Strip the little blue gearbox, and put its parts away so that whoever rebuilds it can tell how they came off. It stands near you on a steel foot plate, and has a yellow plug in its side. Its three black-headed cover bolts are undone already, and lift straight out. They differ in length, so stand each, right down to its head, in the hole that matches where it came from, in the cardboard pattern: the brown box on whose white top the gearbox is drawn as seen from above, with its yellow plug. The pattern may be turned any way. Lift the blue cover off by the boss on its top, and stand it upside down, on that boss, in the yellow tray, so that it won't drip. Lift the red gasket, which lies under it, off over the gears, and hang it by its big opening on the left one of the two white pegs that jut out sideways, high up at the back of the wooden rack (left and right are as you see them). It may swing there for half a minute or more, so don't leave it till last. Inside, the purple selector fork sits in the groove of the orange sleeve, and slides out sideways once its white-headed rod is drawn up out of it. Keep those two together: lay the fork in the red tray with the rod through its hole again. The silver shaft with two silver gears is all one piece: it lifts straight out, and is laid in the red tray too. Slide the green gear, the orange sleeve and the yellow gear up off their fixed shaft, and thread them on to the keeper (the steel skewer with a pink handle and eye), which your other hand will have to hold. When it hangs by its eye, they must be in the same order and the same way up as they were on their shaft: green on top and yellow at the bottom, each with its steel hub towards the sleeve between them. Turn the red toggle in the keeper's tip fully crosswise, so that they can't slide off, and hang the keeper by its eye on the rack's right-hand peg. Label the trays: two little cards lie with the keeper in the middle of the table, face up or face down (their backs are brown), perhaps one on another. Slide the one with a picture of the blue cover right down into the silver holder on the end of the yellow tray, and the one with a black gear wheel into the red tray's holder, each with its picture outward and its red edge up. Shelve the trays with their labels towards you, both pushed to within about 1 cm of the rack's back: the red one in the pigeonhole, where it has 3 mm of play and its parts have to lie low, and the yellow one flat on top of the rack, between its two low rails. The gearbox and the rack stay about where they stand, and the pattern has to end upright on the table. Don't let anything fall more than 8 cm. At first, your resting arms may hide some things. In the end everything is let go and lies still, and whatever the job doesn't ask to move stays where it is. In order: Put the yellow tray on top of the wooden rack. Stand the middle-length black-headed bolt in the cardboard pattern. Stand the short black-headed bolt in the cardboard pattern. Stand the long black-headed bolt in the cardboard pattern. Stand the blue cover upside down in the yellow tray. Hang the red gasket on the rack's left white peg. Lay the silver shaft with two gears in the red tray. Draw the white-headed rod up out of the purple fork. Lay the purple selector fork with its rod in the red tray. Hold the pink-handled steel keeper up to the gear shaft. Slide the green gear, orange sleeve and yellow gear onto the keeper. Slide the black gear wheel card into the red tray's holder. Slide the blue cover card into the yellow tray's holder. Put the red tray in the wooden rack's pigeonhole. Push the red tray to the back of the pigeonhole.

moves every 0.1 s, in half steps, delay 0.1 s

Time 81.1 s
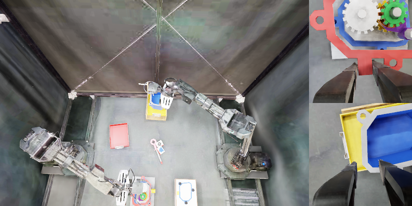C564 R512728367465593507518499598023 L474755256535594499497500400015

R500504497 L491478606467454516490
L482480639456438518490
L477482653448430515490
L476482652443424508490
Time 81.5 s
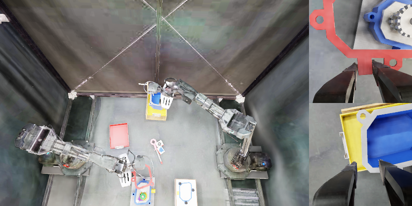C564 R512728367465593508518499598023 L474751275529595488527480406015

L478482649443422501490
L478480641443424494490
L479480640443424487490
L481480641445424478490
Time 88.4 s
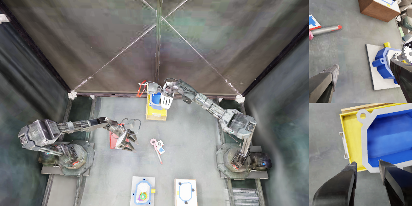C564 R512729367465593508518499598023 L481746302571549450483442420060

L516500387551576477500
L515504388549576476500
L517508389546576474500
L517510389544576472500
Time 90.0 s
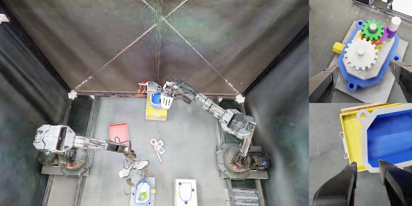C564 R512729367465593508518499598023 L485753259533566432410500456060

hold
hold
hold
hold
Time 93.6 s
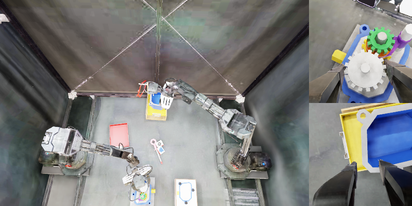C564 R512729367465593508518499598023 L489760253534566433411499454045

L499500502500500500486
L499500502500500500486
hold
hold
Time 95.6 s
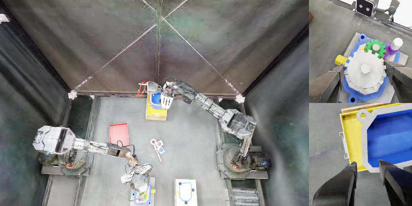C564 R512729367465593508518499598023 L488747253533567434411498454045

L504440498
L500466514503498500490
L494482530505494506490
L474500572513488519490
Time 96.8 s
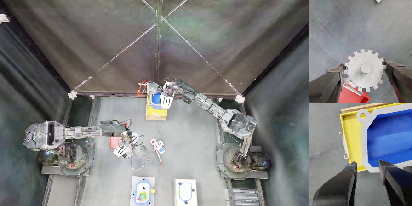C564 R512729367465593508518499598023 L467750299500596471441477422045

L437534644545462561490
L441532639548462561490
L440530637549462559490
L450544616542468552490
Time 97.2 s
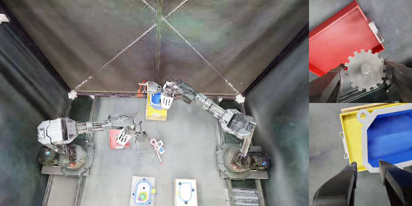C564 R512729367465593508518499598023 L456756323468594494470484406045

L458556600538474544490
L478552563523486526490
L491540533512494511490
L501522516506498502490
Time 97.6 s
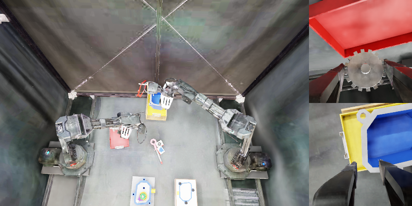C564 R512729367465593508518499598023 L449765337447584505485496401045

L501512508
L500504507
L498504506
L498502506
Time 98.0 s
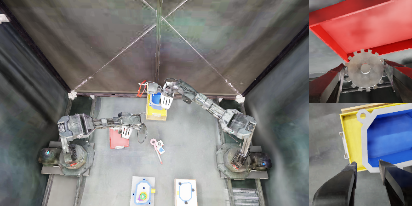C564 R512729367465593508518499598023 L449767338447585506485497401045

L498502506
L498502506
L499500504
hold
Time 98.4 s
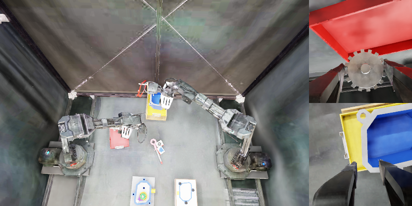C564 R512729367465593508518499598023 L449767338446584506486498401045

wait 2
L500510503
L502520504504498498490
L501534506
L498542503
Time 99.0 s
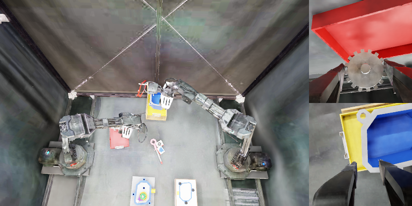C564 R512729367465593508518499598023 L450769339447585507486500401045

L494538501
L493530500
L492518497
L492508497
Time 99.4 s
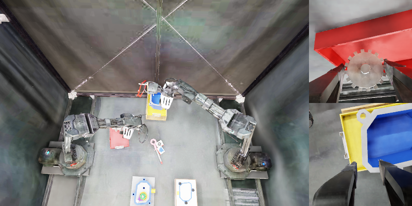C564 R512729367465593508518499598023 L450775340448585508487501401045

L492504497
L492504497
L492502497
L492502497
L494500498
L495500497
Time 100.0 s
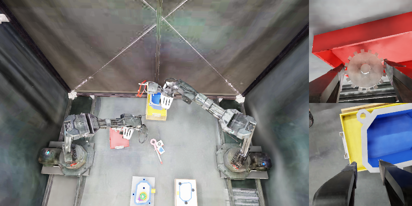C564 R512729367465593508518499598023 L450776340447585508487500401045

hold
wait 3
L502504501
L502508501
L502514501
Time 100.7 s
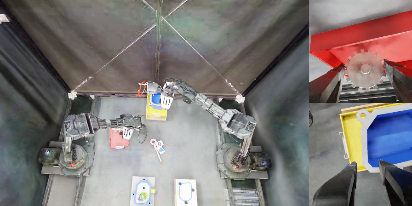C564 R512729367465593508518499598023 L449776340447584507487500401045

L500518500501498498490
L498514499
L500508500
L500500500
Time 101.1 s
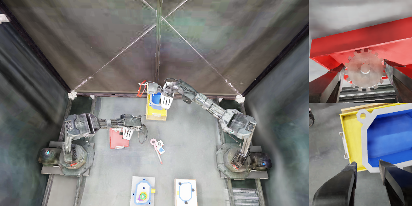C564 R512729367465593508518499598023 L450777340448585508487501401045

hold
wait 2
L500502500500500500514
L500502500500500500512
L500500500500500500509
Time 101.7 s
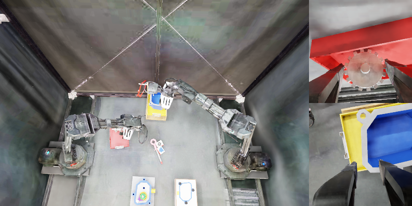C564 R512729367465593508518499598023 L450777340448585508487501401051

hold
hold
hold
L508486499
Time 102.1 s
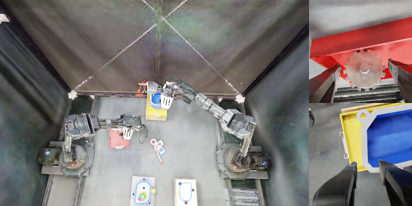C564 R512729367465593508518499598023 L450777340448585508487501401055

L520472497
L542442476502498497500
L562418458506496492500
L567420405512490484500
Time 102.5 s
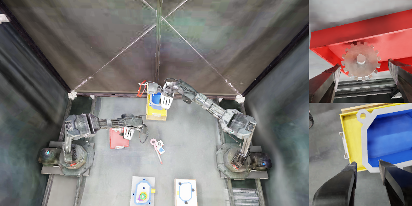C564 R512729367465593508518499598023 L452773338445584506490501401055

L563432366516482477500
L558444342514480473500
L552448336511478474500
L548450335507474473473
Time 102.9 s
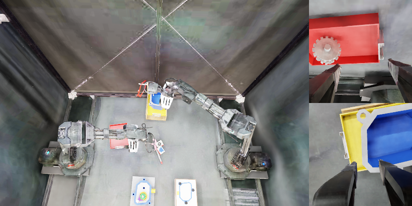C564 R512729367465593508518499598023 L461763315453588508503511401055

L549448337505474472473
L552446336500472473483
L552446333497470473500
L552446333495466477500
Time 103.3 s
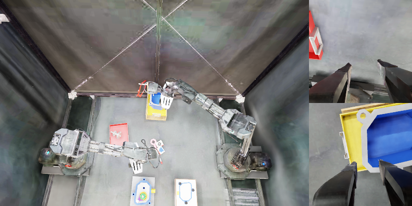C564 R512729367465593508518499598023 L468757287463593505524514404029

L553446332492466477500
L550450332488464482500
L547454330486462488500
L542478354487466491500
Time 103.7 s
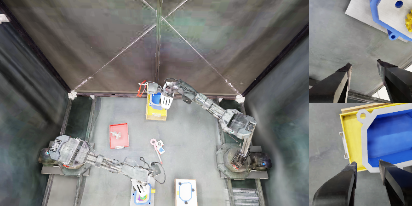C564 R512729367465593508518499598023 L477749259474596495548508413029

L536502376487474494500
L524518424490486493500
L515522462495496494500
L509510484
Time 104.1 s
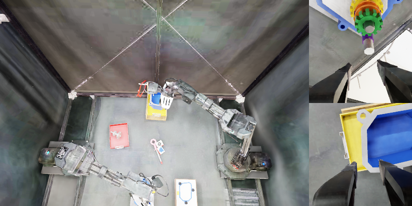C564 R512729367465593508518499598023 L481751241478596486560503420029

L503504492
L501500496
L501498496
L501498496
L501500496
L501500496
L501498496
hold
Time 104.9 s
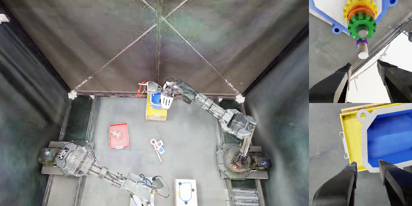C564 R512729367465593508518499598023 L482752240479597486561501420029

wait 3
L500514500
L499530502497498500500
L499540502
L499542504
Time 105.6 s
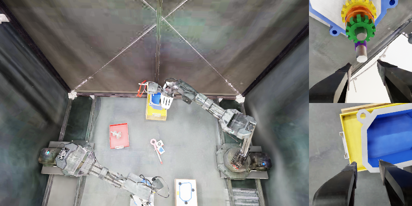C564 R512729367465593508518499598023 L482754240480597485561500421029

L498528506
L498512506
L497506505
L498504506
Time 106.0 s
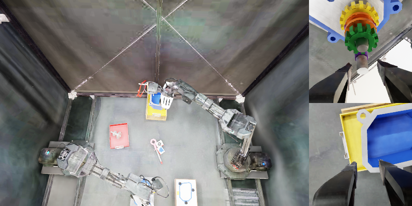C564 R512729367465593508518499598023 L482758240479597484562500421029

L499502504
L499502504
L499502504
L499502504
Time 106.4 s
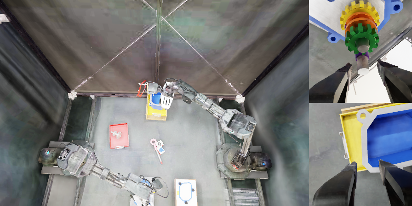C564 R512729367465593508518499598023 L481759240479597484561500421029

L501500506
L502500504
hold
hold
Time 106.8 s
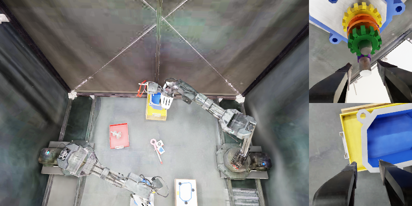C564 R512729367465593508518499598023 L481759240479596484561501421029

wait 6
L501500498501500498471
L500500500500500500471
L500498500500500500485
L498498499500500500488
